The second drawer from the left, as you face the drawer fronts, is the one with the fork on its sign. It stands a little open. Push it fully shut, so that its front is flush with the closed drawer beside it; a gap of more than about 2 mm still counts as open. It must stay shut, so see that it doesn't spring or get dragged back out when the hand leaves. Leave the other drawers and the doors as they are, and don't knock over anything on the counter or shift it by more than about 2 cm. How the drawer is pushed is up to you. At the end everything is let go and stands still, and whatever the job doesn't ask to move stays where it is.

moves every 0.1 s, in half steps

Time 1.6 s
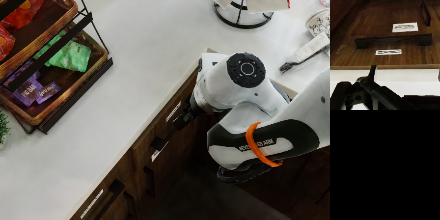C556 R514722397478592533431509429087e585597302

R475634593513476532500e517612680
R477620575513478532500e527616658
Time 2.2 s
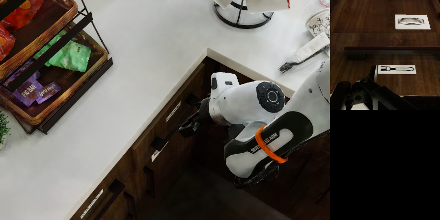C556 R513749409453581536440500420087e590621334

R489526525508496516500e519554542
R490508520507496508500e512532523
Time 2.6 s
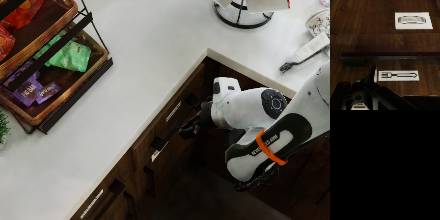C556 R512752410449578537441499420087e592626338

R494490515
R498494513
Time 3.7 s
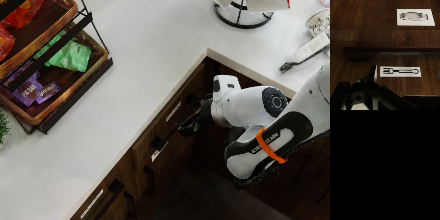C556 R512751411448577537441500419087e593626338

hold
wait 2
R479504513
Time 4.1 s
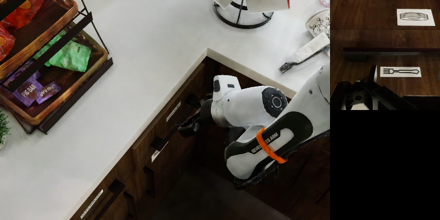C556 R511751411448577537442500419087e593626339

R461508522
R450514528500498500500
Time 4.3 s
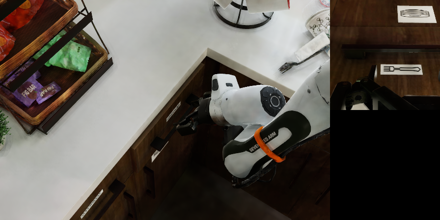C556 R509751413447576538442500419087e593627339

R458514521
R465514521
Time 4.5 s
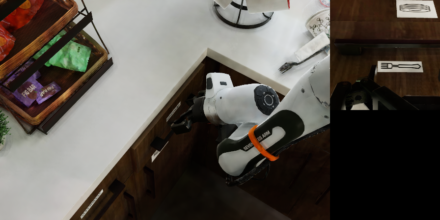C556 R506752414446576538442500418087e591629340

R472512522
R476510521
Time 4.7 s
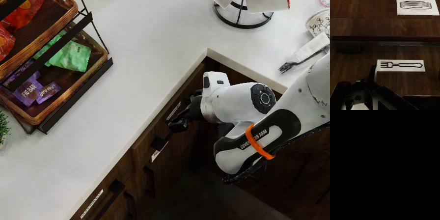C556 R504752416446575537442499418087e591631341

R477508519
R477508514
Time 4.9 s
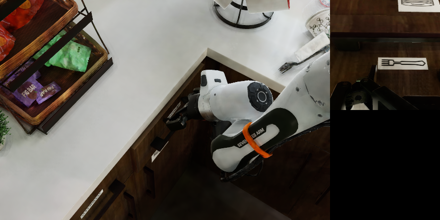C556 R503752417446576537442500418087e590631341

R479508513
R475504515
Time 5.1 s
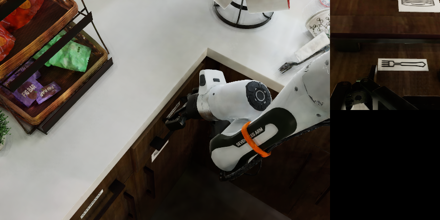C556 R502753417447576537443500418087e590632342

R472504518
R474502515
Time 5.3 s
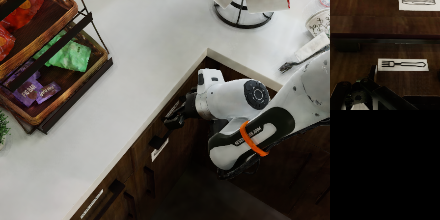C556 R501753418447576537443500418087e589632342

R477502514
R482502510
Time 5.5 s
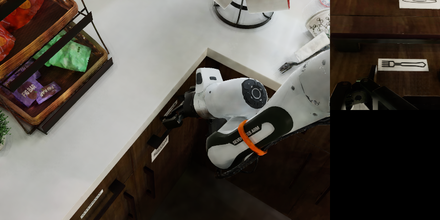C556 R500753419447576537443500418087e589633342

R486502507
R489502506
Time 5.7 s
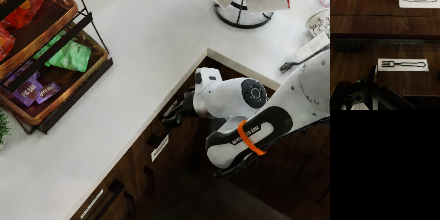C556 R500753419447576537443500418087e589633342

R489502506
R489502506
R489502506
R489502506
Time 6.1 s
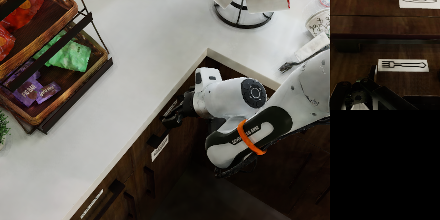C556 R500753419447576537443500418087e589633342

R489502506
R489498504
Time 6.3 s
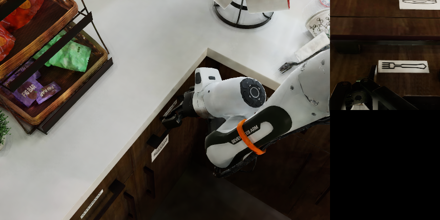C556 R500753419447577537443500418087e588633342

R487498505
R487498505
R487498505
R511490488
R531482474
R538480470
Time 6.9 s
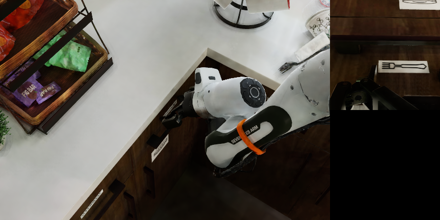C556 R501753419447577537442500418087e589633342

R565454450
R589428432
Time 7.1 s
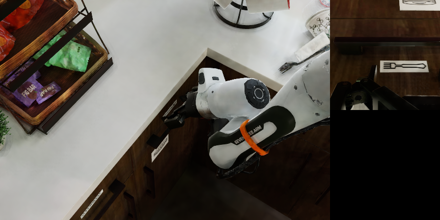C556 R502752418447576537442499419087e590632342

R579432435
R565448442
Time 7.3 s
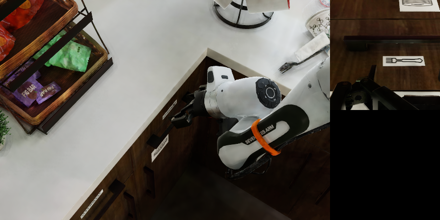C556 R508747416447576538441499419087e595627339

R543470452
R524484458
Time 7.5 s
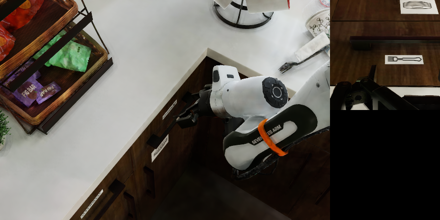C556 R510745414447576538441500419087e596624337

R515490463
R515492470
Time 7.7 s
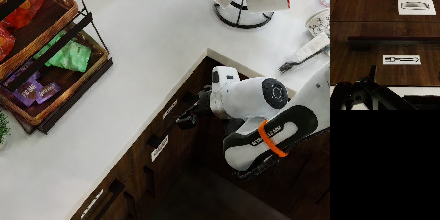C556 R510745413447576537442499419087e596624337

R516490473
R517490475
R517490475
R517490475
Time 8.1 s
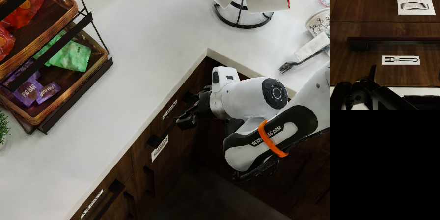C556 R510745413447576537442499419087e596624337

R517490475
R516490478
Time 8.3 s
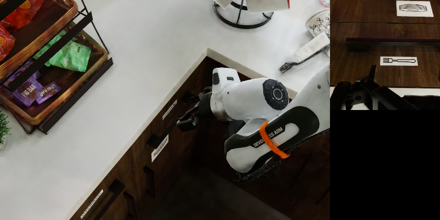C556 R510745412447576537443500418087e596623336

R514490485
R510492492
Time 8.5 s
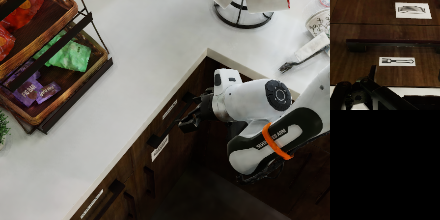C556 R511744411447577537443500418087e597622336

R505494496
R504498499
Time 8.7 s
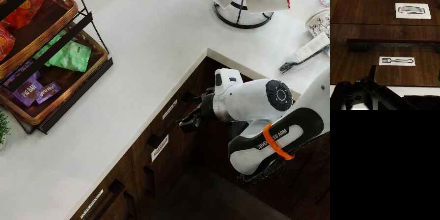C556 R512744410448577537443500418087e597621335

hold
hold
hold
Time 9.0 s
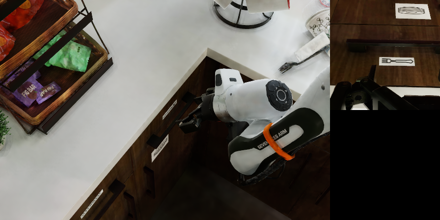C556 R512744410448577537443500418087e597621335

hold
hold
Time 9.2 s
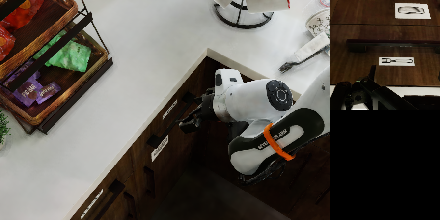C556 R512744410447577537443500418087e597621335

hold
hold
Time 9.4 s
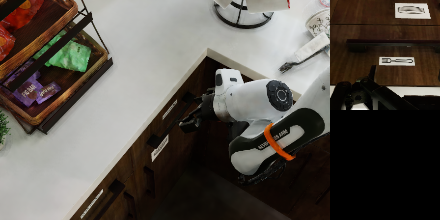C556 R512744410447577537442500418087e597621335

hold
hold
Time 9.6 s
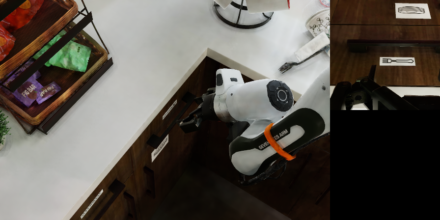C556 R512744410447577537442500418087e597621335

hold
hold
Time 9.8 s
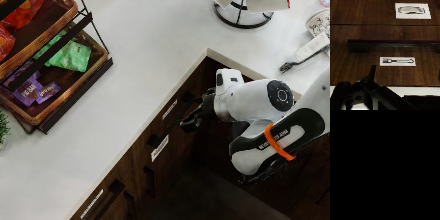C556 R512744410447577537442500418087e597621335

hold
hold
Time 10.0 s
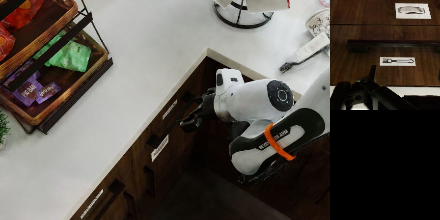C556 R512744410447577537442500418087e597621335

done
